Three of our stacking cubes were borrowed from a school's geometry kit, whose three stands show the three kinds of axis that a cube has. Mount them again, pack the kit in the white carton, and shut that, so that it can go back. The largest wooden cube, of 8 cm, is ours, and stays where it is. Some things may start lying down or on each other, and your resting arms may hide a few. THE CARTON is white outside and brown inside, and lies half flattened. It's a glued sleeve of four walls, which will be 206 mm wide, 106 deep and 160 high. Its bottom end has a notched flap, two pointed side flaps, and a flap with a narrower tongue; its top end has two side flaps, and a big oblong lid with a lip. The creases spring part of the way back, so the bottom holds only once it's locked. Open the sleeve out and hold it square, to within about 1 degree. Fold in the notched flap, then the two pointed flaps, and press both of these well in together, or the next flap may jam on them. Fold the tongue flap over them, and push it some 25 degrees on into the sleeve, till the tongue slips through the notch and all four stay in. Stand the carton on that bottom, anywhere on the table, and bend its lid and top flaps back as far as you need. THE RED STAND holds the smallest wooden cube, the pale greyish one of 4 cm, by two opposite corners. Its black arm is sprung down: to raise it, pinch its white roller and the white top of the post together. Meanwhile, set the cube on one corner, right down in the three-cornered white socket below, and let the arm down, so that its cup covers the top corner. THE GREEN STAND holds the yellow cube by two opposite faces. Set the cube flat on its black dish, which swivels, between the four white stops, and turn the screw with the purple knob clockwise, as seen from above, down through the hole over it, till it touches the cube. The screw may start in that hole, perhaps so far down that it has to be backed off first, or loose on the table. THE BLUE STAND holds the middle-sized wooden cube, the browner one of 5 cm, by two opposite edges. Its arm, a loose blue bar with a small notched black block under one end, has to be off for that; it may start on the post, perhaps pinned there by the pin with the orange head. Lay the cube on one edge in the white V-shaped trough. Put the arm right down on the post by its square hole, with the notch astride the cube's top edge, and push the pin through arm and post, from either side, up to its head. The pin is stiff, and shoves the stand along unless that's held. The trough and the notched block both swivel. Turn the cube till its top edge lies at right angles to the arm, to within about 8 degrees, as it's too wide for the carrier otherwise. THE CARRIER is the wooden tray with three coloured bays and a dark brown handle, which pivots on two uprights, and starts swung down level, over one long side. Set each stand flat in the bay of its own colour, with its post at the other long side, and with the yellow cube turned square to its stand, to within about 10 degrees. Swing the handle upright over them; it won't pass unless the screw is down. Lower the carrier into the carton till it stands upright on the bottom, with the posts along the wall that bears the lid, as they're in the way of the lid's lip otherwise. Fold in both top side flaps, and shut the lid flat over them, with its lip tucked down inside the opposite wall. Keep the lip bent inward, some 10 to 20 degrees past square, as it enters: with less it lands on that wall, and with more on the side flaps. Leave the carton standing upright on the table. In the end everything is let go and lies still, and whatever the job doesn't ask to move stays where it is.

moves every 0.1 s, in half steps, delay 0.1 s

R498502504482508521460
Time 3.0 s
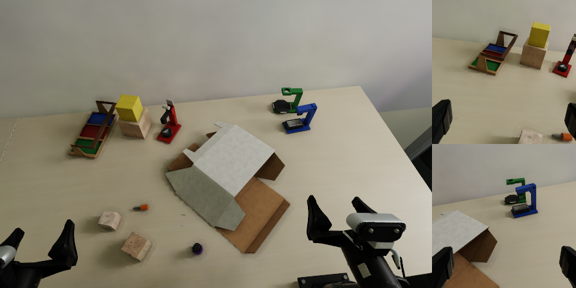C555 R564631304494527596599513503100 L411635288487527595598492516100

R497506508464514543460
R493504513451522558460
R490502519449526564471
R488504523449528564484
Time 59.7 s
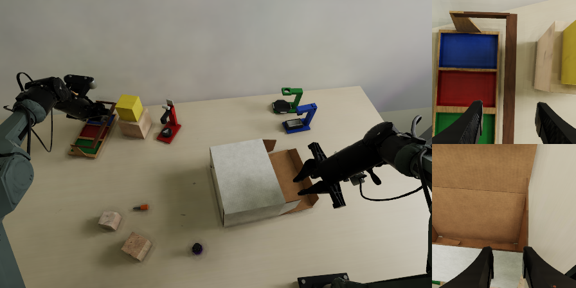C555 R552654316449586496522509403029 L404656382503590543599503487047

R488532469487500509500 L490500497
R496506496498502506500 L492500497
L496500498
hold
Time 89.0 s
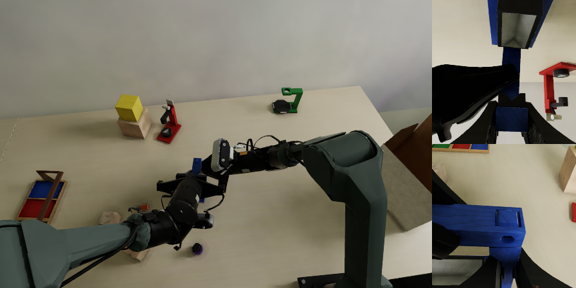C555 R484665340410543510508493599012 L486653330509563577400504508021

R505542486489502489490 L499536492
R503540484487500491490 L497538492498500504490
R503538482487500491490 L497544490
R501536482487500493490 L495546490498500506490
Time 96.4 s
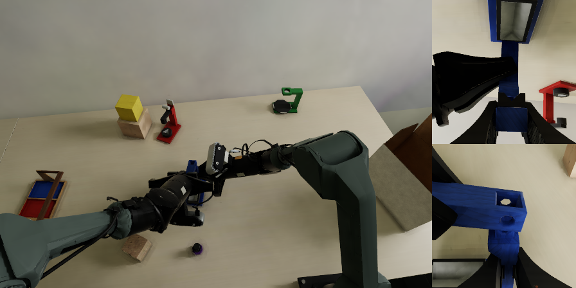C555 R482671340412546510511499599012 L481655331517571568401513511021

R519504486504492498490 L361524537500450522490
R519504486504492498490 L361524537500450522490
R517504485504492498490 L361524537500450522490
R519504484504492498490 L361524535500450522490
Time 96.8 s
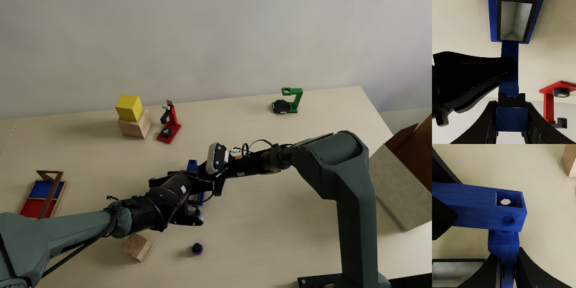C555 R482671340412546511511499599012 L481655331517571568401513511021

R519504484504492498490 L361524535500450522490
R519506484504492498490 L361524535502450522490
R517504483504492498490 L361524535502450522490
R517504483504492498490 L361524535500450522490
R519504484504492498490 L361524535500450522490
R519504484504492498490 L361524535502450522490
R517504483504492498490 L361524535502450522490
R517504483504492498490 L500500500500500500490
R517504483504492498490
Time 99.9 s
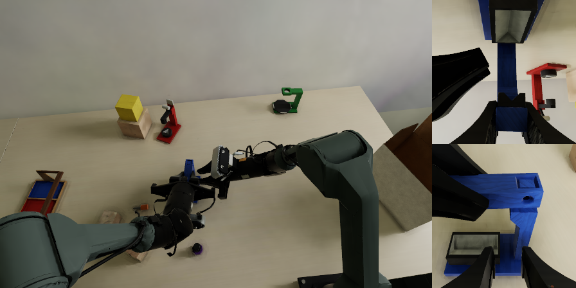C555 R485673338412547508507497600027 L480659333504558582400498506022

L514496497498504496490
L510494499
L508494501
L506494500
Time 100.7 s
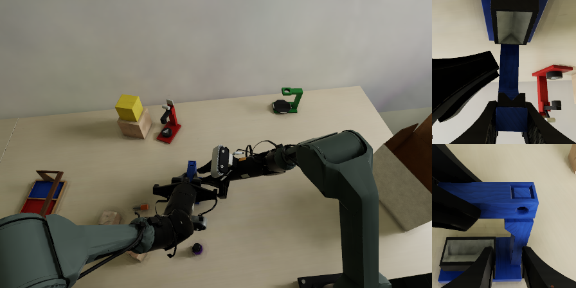C555 R485672338412547508507497600027 L481659332507558581400500508022

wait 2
R522490498500500498506
R541480495500500498506 L500500500
R549476492
R539486491
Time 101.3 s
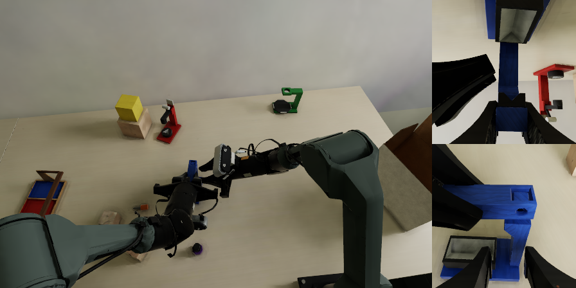C555 R488669339412547509508495600032 L482659332507558581400500509022

R523498490
R511502491
R507504489
R507504489 L498502500502500498490
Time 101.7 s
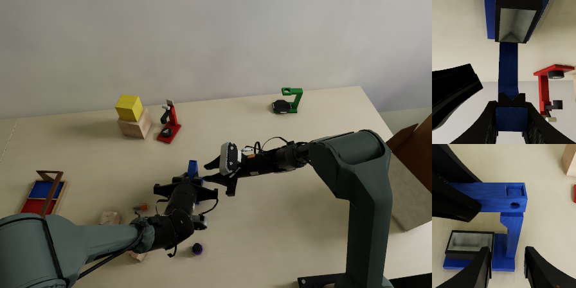C555 R490668339412547509508495600032 L482659332507558581400501508022

R507504491
R505502492
R504502496 L496498500
L496496500
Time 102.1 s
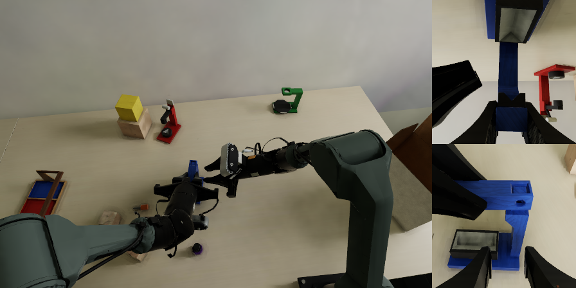C555 R491669337412547508507496600032 L482659332508558581400502508022

L496492500
L496490500
L496484500
L494482500
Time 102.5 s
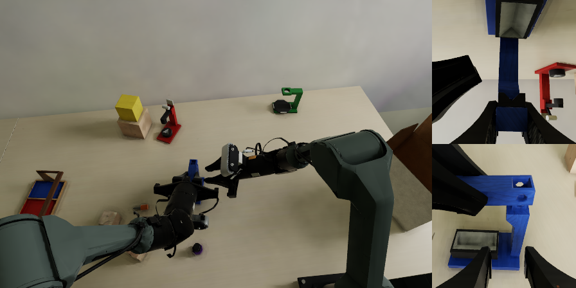C555 R491669337412547508507496600032 L482657332508557582400503508022

L494488500
L494490500
L494488500
L494488500
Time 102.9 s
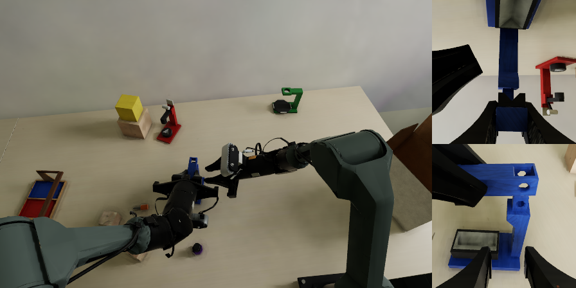C555 R491669337412547508507496600032 L482655332508557582400501509022

L496486500
L498484500
L498486500
L500492500
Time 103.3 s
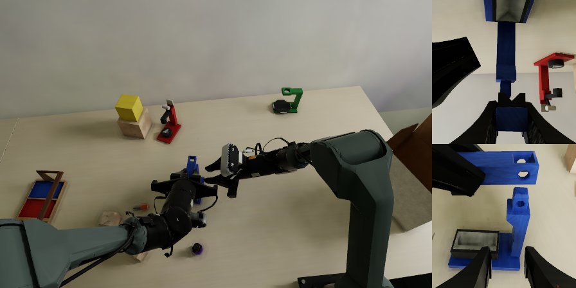C555 R491669337412547508507496600032 L482652332508557582400501509022

hold
hold
hold
hold
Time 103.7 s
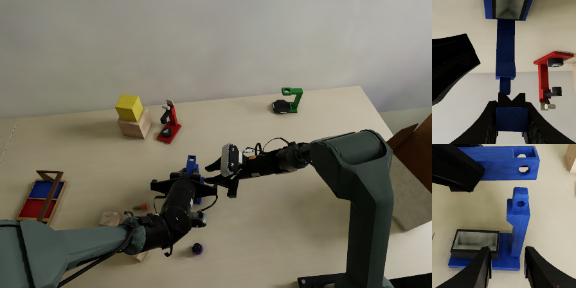C555 R491669337412547508507496600032 L482652332508557582400501509022

hold
hold
hold
hold
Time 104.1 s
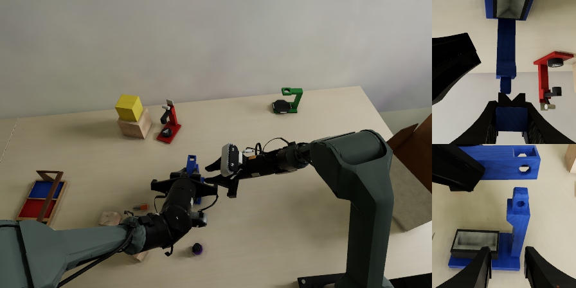C555 R491669337412547508507496600032 L482652332508557582400501509022

L471500510492488497490
L442502517486474497490
L420508524484464497490
L410514527482460497490
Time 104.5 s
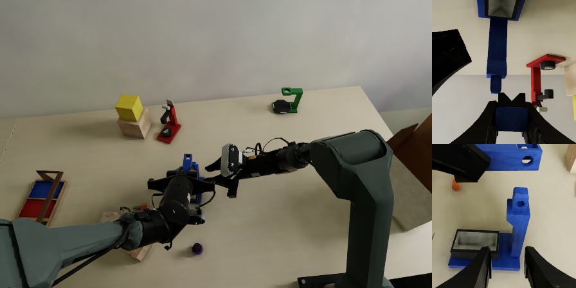C555 R491669337412547508507496600032 L478652333503561579400503501022

L414528525484462499490
L418538523484464499490
L436538517488472501490
L436548517488472501490
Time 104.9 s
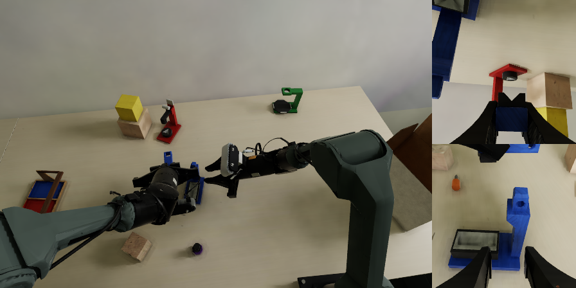C555 R491669337412547508507496600032 L465655337489568573402505481022

L434556517486472501490
L439554515488472501490
L447562512490476501490
L459564509492482501490
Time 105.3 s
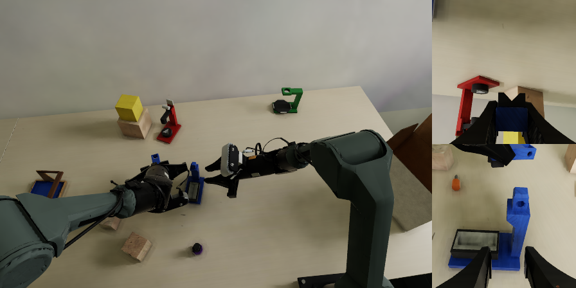C555 R491669337412547508507496600032 L455663340478572565406503465022

L465562509492484499490
L477542506496490500490
L490538505
L496536504
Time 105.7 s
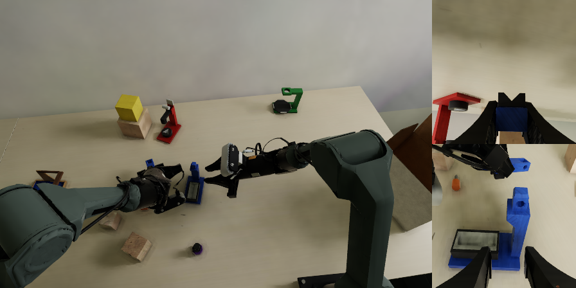C555 R491669337412547508507496600032 L451670341474574562409503459022

L496538502
L496534502
L496532500
L494526498
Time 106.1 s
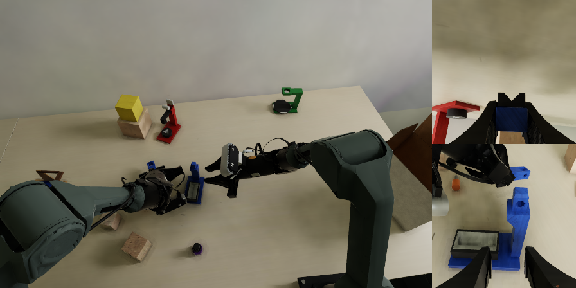C555 R491669337412547508507496600032 L451674341474574562409503458022

L494524498
L494526498
L494530498
L494526498
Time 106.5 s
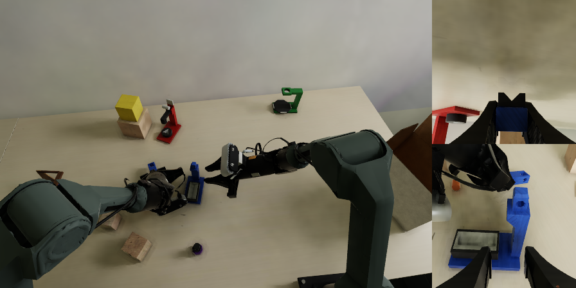C555 R491669337412547508507496600032 L451677341474574562409503458022

L494520498
L494514498
L494512496
L494512496
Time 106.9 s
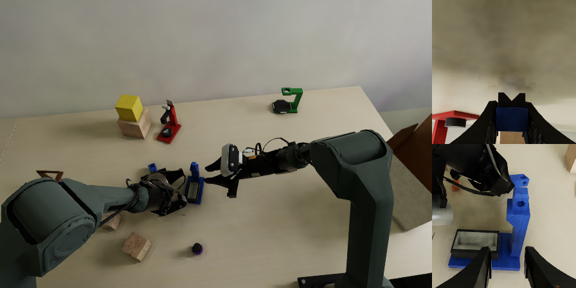C555 R491669337412547508507496600032 L451678341474574562409503458022

L494512496
L494510496
L494508496
L494506496
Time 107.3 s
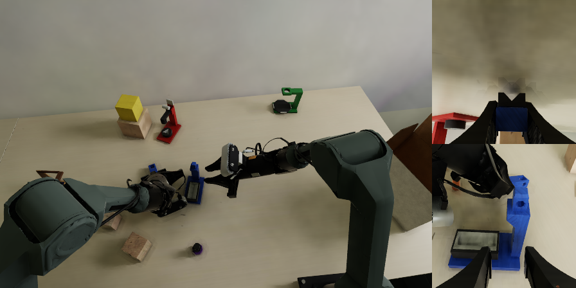C555 R491669337412547508507496600032 L451679341474574562409503458022

L496504498
hold
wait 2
R510472501 L498502500
R522444498 L500506500
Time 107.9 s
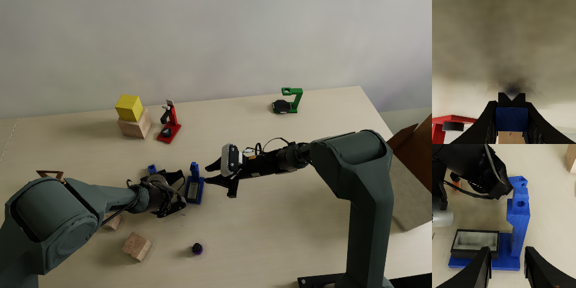C555 R492668337412547508507496600032 L451679341474574561409502458022

R509424539520512500500 L500504500500500500530
R491418580540520499500 L500502500500500500530
R479416611554530496500 L500500500500500500520
R473410628563536495500
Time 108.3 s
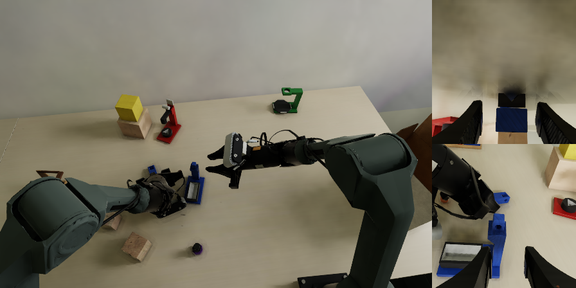C555 R492656346413545522515481597032 L451680341474574561409502458049

R476406618557538493500 L507468483
R481406607551538492500 L515436465
R485418589539538487500 L507420436494492496531
R486428577531538485500 L499420416489482489531
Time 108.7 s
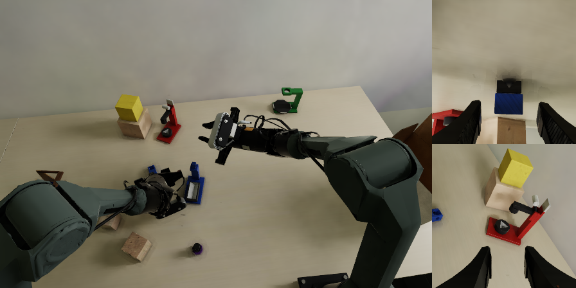C555 R489643362421539548529456585032 L451675338474575561409503458056

R483448563522536482500 L477436392477468482516
R483464557516536479500 L462450374470458475500
R475490532504530476500 L455458364466454471500
R465512509492524473500 L455460360464452469500
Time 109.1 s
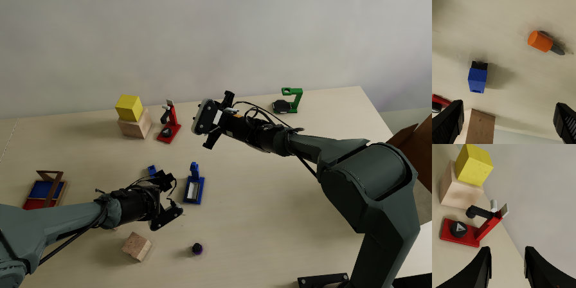C555 R485635373438539568539440570032 L447663319474585545421508439079

R450544470476510474500 L455460362464452469500
R437566441470502475500 L455460362464450469500
R456550452477500484500 L472474405476466480500
R476526476489500491500 L488486449485484491500
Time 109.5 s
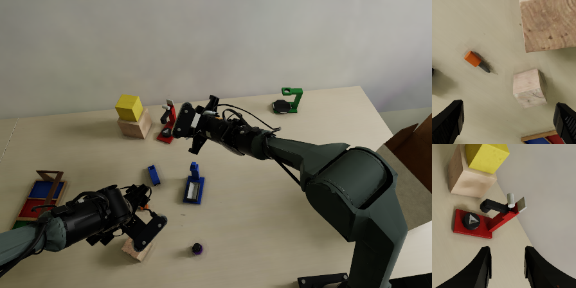C555 R476643365446555564534445576032 L439656299479595523442507419079

R492506495 L499494482494496498500
R498498504 L501496492
R498498504 L500496494
R498498504 L500496494
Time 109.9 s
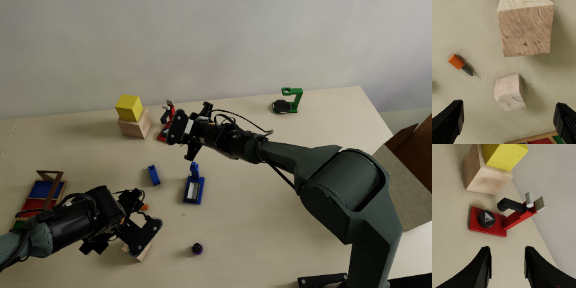C555 R476644365447556563533445577032 L439656297479595521443506418079

L502496494
L502498496
hold
hold
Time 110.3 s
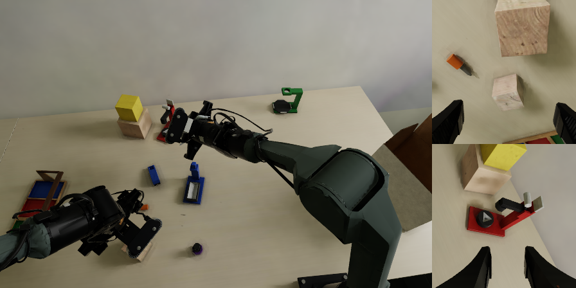C555 R476644365447557563533445577032 L439656297479596520444505418079

R480528470488500495500 L485486457491484489500
R480528470490498495500 L485486457491484489500
R484520477492498495500 L489492467491488493500
R493508489 L495500488496496498500
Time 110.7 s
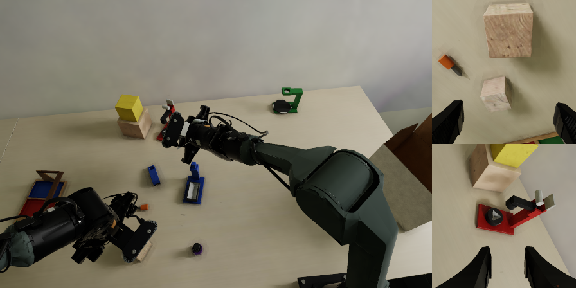C555 R473647362448560561532447579033 L438654292482597516449505414079

L498502498
hold
hold
R495518486493498493500 L490496477494490496500
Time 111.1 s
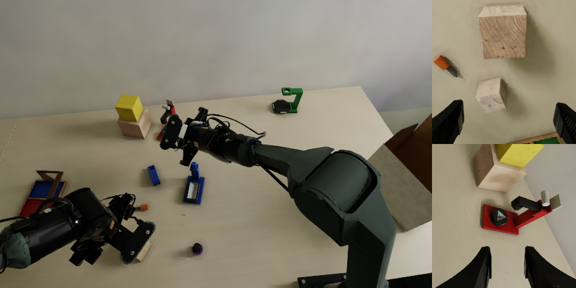C555 R473648361448561560532448579033 L437654291483597515449504414079

R486534471483492491500 L490496477494490496500
R475540458479486492500 L493496483496494498500
R447574417459472489500 L488494469492490495500
R433588388453466490500 L490494475494492496500
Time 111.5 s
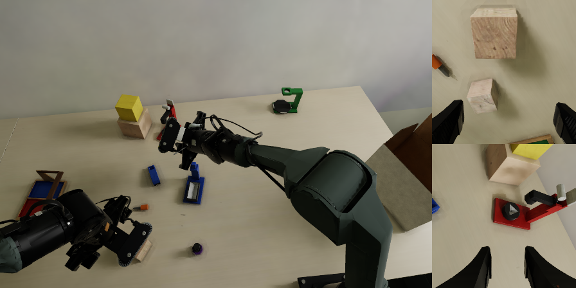C555 R471654356450569551526455586033 L436653288485598512454504411079

R431592368451462490500 L491496481494494498500
R439580367456464494500 L497500492
R442566371460464497500
R442552369462464503500
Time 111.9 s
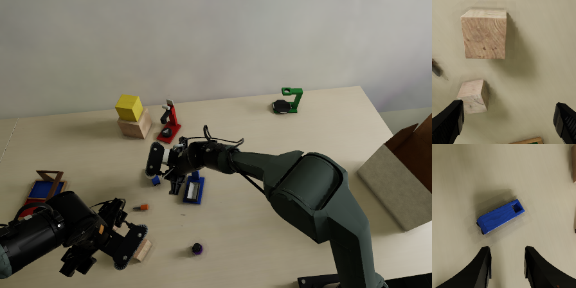C555 R461667337446581523508478597033 L435652286486598510456503410079

R441544365461464507500
R461526407473474506500
R480510450486486503500
R493500483496494502500
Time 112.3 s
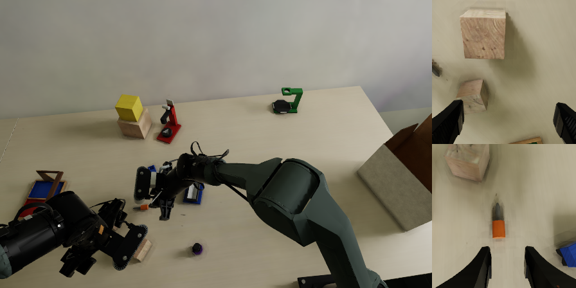C555 R452674318442581498491496600033 L435652285485598510456502410079

hold
hold
hold
hold
